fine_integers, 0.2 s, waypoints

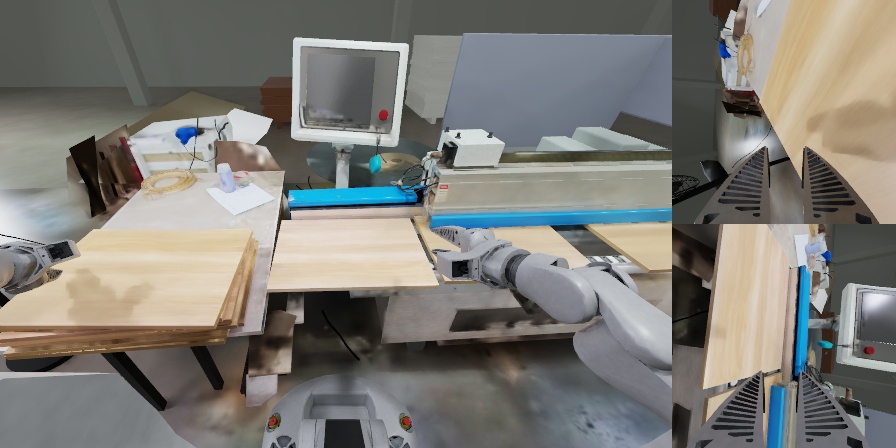R 296 -231 234, 86 19 -47, 46 10 88, 44. L 262 728 186, 65 50 -57, -45 -35 -82, 45. Base. Camera -224 26 665, 81 -1 -59, 0 -100 1
29591,-23131,23389,14112,17473,10563,4388,26209,72765,18563,-20008,9824,-5167,4452,0,0,0

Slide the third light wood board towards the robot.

29601,-23128,23400,14087,17482,10570,4578,26321,74342,18230,-20060,9605,-4967,4574,4,1,-1
